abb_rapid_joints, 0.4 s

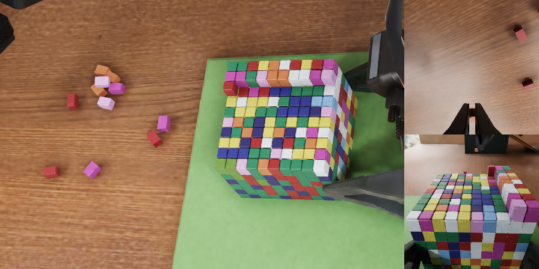R joints 15 135 48 58 -74 -28, 326 10 28, -2 99 -14, 100 2 0, 81. L joints 5 119 88 -69 -8 28, 343 313 60, -19 13 -97, -40 -91 -5, 6. Camera 25 -203 698, 37 41 -83, 18 -91 -37
T_ROB_R: MoveAbsJ [15.4,134.8,47.8,57.9,-74.1,-28.4], vmax, fine, tool0;
T_ROB_R: g_MoveTo 80.6;
T_ROB_L: MoveAbsJ [5.4,119.4,88.4,-68.8,-8.5,28.3], vmax, fine, tool0;
T_ROB_L: g_MoveTo 6.1;

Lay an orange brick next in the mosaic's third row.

T_ROB_R: g_MoveTo 78.4;
T_ROB_L: MoveAbsJ [4.8,105.1,75.9,-59.7,-0.2,24.3], vmax, fine, tool0;
T_ROB_L: g_MoveTo 3.4;
